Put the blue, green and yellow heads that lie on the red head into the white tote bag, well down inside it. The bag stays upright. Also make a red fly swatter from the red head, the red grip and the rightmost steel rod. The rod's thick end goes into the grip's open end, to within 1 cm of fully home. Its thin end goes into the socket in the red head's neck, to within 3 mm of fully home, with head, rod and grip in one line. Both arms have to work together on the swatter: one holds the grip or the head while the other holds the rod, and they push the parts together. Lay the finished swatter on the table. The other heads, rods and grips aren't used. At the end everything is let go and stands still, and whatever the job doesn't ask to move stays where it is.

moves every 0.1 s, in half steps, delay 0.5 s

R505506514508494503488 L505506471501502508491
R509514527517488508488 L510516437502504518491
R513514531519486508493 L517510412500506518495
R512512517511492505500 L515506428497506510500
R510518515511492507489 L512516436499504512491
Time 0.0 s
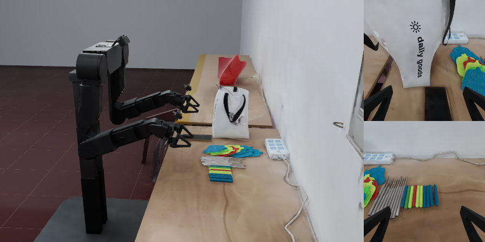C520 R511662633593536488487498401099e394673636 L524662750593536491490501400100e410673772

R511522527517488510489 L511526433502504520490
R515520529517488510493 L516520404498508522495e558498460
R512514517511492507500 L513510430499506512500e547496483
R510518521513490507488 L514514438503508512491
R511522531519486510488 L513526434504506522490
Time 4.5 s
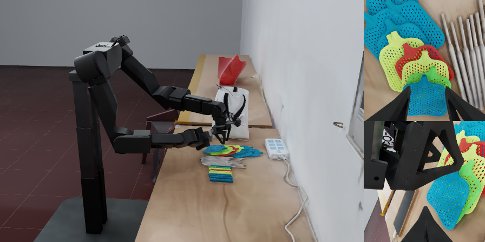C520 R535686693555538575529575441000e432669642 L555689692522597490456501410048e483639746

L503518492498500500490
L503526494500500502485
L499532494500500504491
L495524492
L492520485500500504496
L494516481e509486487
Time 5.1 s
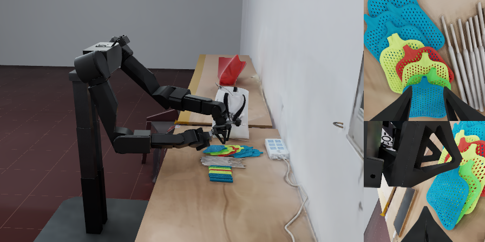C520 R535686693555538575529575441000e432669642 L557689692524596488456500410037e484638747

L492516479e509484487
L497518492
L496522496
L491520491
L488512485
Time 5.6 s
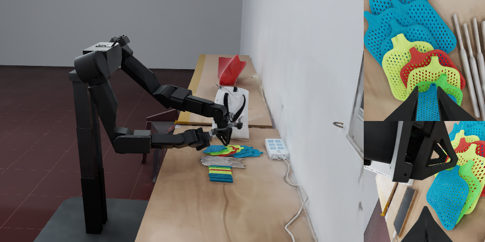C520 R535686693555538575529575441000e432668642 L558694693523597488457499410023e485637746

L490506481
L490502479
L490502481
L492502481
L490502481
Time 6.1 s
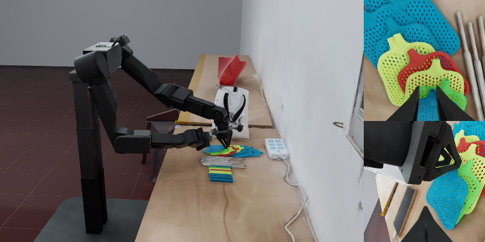C520 R535686693555538575529575441000e432668642 L559697694523597490457501410023e486635745

L492502485
L497502492
hold
hold
hold
hold
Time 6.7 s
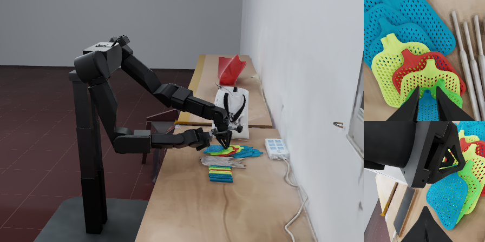C520 R535686693555538575529575441000e432668642 L558697692523597489456500410023e486635744

L498500500500500500495
L500500500500500500495
L500500500498500500495
L500500500500500500495
L500500502500500500495
L500500502500500500495
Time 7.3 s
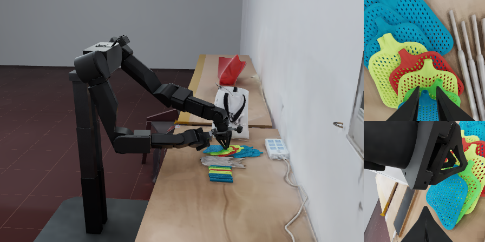C520 R535686693555538575529575441000e432668642 L558697692522597489456500410020e486635744

L500500502500500500495
L500500502500500500495
L500500502500500500495
L500500502500500500495
L500500500500500500495
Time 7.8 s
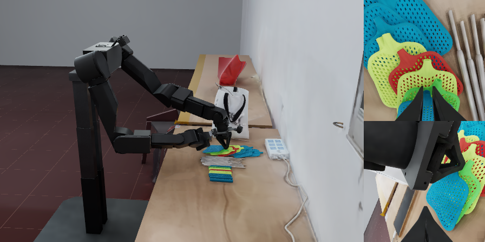C520 R535686693555538575529575441000e432668642 L558697691522597489456500410010e486635744

L500500502500500500507
hold
hold
hold
L498486502
L496470500
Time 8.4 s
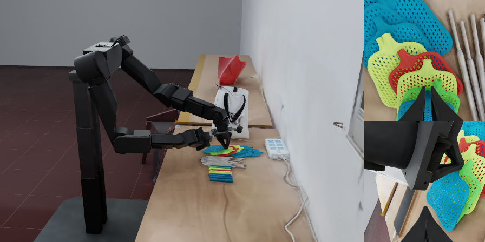C520 R535686693555538575529575441000e432668642 L558697691522597489456500410008e486635744

L502458496498492496500
L504466504498482496500
L503476508500472498500
L505480506500466498500
L502478496498470500500
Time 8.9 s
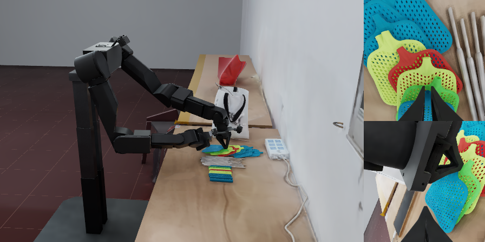C520 R535686693555538575529575441000e432668642 L557695691521597489456499410008e486635744

L496472482498476500500e506486483
L494466483498484500500e509484491
L499456488500492498500
L501450492
L497452492
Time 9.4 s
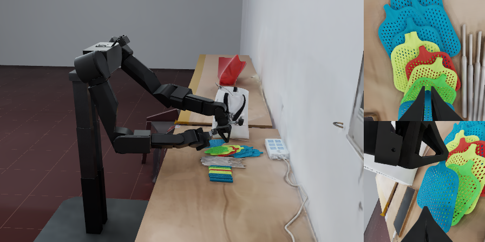C520 R535686693555538575529575441000e432668642 L558689695523597497484500401008e486635743

L494456497500502496500
L488460503500502498507e513486527
R498504500 L484464504500502498500e513484531
L485462508504504498500
L486458503
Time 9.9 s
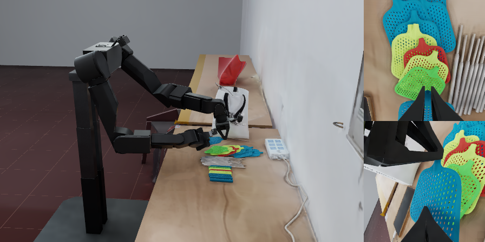C520 R535686693555538575529575441000e432668642 L555682692521598497491499400009e486634743

R498504500 L484460502500502496500
L480466502e513482529
L478470502500502498500e517474532
L488458505504506498500
L500442498
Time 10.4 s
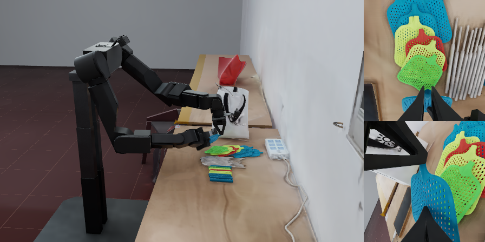C520 R535686693555537575530575441000e432668642 L549675693519598498491499400009e488632748

L510420503499504490500
L515408507500504484500
L504398518499504474500e529426549
L489398527499504466500e520434562
L481394534498506462500
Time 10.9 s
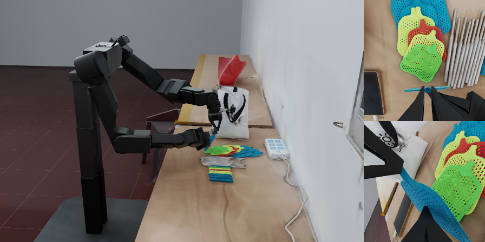C520 R535686693555538575530575441000e432668642 L545670693517599498492499400009e491626754

L479392534498506460500
L487390531496504464500
L496390537499504468500
L514390543499498472500
L525392546500496476500
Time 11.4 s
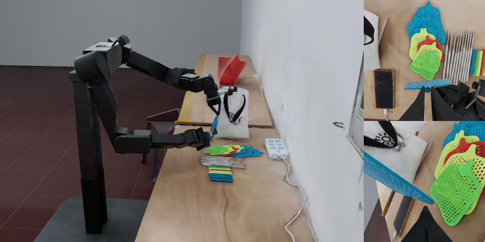C520 R535686693554538575529575441000e432668642 L545648699537593497493500400009e497610764

L537396548500492482500e500410536
L544398554501490488500e497408532
L553406561503486488500
L557424568501484492500
L558454574500482498500
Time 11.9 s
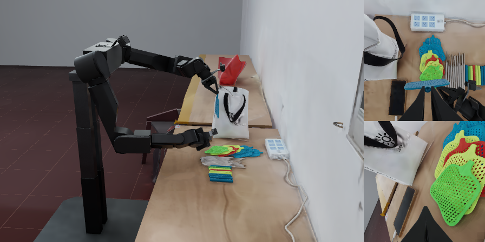C520 R535686693554538575529575441000e432668642 L547620709559580496495499400009e499593776

L556466577498482500500e487462533
L545472564496486500500e487458528
L545474570502486496500
L544496572500486502500
L544508574499486506500
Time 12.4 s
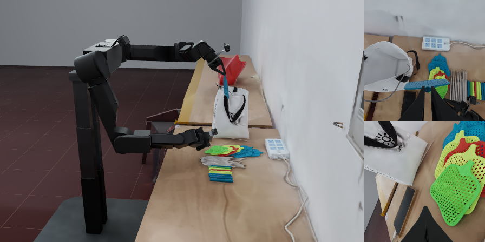C520 R535686693554538575529575441000e432668642 L557604719565576502501501400009e498579781

L544516578497486508500e489490527
L542524578497486508500e489492525
L543516584502484504500
L533504563500486502500
L525508550498490504500
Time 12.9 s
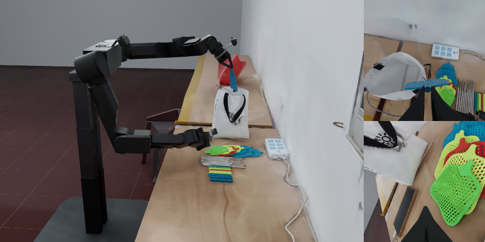C520 R535686693554538575529575441000e432668642 L566600732564577506508500400009e496574787

L523510544498492504500
L521510548498490504500
L519512544496490504500e495490511
L516512537496492502500e495488509
L514502537502494500500
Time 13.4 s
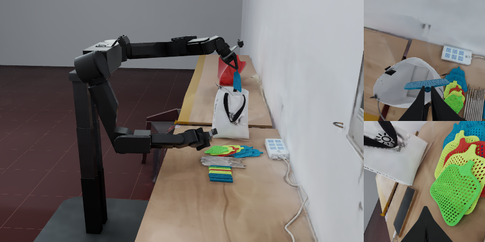C520 R535686693554538575529575441000e432668642 L574604744560580509514501401009e494574791

L511494533500494500500
L511496533500494502500
L511500531500494502500
L511500531500492500500
L507500525500494500500
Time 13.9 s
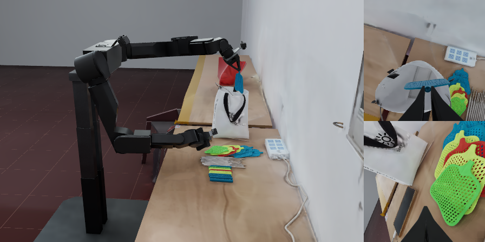C520 R535686693554538575529575441000e432668642 L578607750558581510517500402009e494574791

L504498520
L504498518
L504500518
L502498516
L502498516
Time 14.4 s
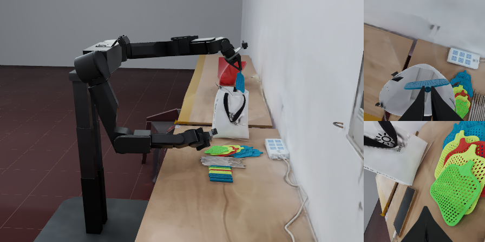C520 R535686693554538575529575441000e432668642 L580607753557581511519500402009e494574792

L501498514
L501498508
hold
hold
hold
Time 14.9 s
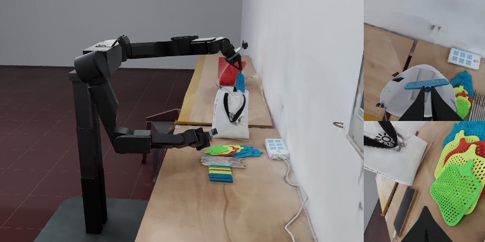C520 R535686693554538575529575441000e432668642 L580608754557582512520500402009e494574792

hold
L500530498499500506500
L502560498497500512500
L502558498497500510500
L498574496497498512500
L497578486497502514500
L498562484497502510500
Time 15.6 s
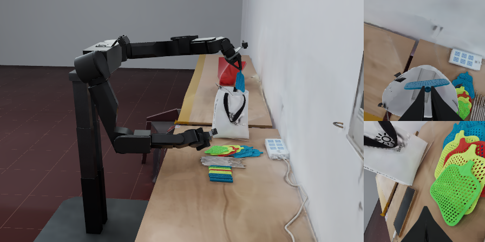C520 R535686693554538575529575441000e432668642 L580608755556582511521500402009e494575792

L498566482497502510500
L498572480495502513500
L498560480497502510500
L496566482497502508500
L498570482497502506500
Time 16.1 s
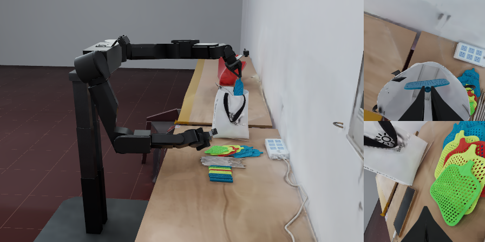C520 R535686693554538575529575441000e432668642 L580622758548587512522501403009e494579791

L494588483497502510500
L492596481497502510500
L494560483497502506500
L496550482497500506500
L498548482
